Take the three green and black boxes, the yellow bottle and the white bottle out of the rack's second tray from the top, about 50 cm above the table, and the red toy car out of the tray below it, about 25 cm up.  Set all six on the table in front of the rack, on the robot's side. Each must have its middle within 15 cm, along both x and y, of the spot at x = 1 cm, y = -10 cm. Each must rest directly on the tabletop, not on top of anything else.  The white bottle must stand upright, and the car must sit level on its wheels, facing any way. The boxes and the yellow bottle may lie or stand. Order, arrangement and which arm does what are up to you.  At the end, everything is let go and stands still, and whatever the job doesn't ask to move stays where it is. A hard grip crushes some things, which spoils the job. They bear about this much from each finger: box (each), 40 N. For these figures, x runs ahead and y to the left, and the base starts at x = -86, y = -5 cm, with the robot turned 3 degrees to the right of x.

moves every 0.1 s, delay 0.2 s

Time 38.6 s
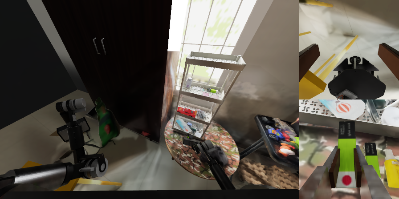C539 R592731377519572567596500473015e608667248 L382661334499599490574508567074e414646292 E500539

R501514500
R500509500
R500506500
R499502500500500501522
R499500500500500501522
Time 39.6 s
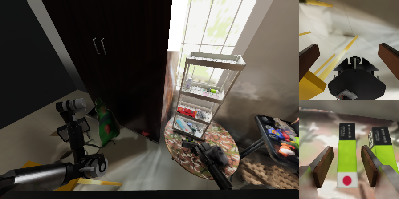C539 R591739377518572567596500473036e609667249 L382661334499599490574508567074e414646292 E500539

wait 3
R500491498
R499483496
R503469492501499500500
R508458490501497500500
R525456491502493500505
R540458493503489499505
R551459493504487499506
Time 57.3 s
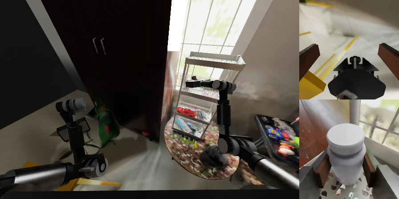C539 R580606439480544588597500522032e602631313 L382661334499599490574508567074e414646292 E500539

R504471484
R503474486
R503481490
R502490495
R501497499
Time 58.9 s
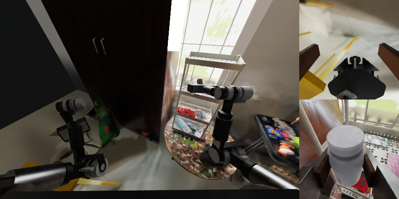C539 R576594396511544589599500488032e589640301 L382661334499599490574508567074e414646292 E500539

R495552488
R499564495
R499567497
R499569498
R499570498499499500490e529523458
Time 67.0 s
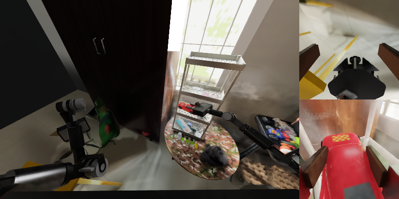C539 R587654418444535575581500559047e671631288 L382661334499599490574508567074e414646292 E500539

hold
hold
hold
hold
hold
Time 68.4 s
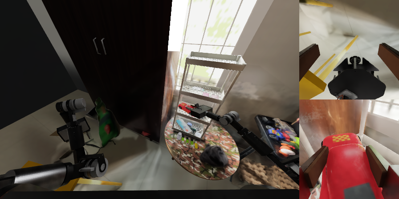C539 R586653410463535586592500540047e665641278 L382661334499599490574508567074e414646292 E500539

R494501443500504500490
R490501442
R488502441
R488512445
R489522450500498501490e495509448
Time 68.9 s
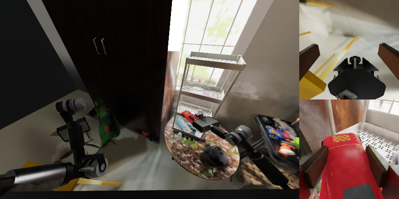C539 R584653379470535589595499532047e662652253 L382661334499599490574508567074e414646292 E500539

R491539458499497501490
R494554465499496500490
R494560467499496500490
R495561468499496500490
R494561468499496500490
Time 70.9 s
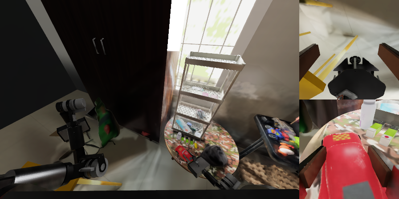C539 R577730343458535584589500545068e649659220 L382661334499599490574508567074e414646292 E500539

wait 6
R501492499
R501484497
R504470491
R507458486
R512454478
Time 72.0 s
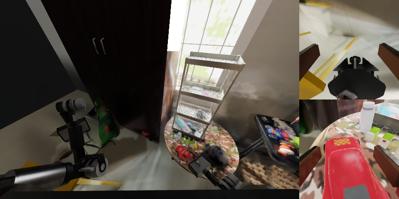C539 R577722342458535584590500544068e652656216 L382661334499599490574508567074e414646292 E500539

R514454472
R511468477
R508480484
R504490492
R501497497
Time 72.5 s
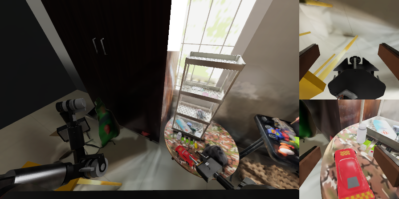C539 R583703331458535584590500544068e662648206 L382661334499599490574508567074e414646292 E500539

R500500500
R500500500
hold
hold
hold
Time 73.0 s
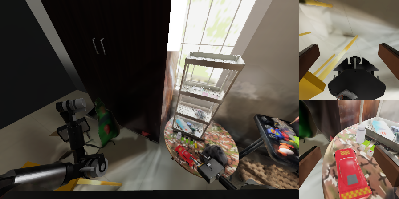C539 R583702330458535584590500544068e663647204 L382661334499599490574508567074e414646292 E500539

hold
hold
hold
hold
hold
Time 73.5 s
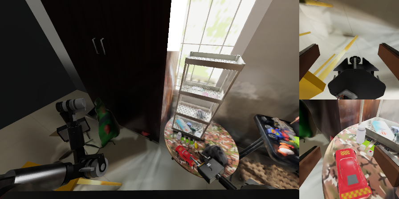C539 R583702330458535584590500545068e663647204 L382661334499599490574508567074e414646292 E500539

hold
hold
hold
hold
hold
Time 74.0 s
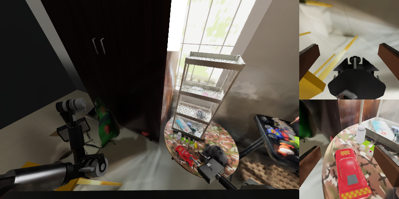C539 R583702330458535584590500545068e663647204 L382661334499599490574508567074e414646292 E500539

done
